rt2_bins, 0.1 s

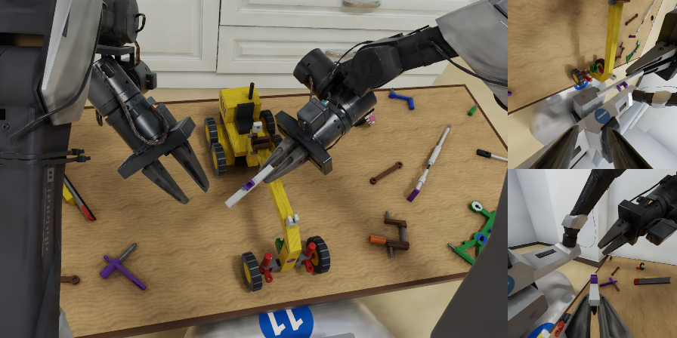R 286 35 492, -43 82 -37, 89 46 -3, 9. L 257 154 516, -60 -54 -59, 4 -75 65, 35. Camera -39 181 992, 54 -20 -81, -19 -97 12

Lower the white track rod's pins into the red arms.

0 128 117 124 129 140 120 255 128 126 127 124 119 118 158
